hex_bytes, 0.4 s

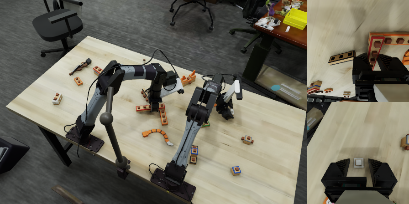R 440 1043 783, 72 69 -10, -15 1 -99, 65. L -3 1041 804, -11 99 -5, 13 -3 -99, 31. Camera 1064, 0 78 63, 100 0 0

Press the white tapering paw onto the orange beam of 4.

7FE8028018008008004BB800800800800800800FFF
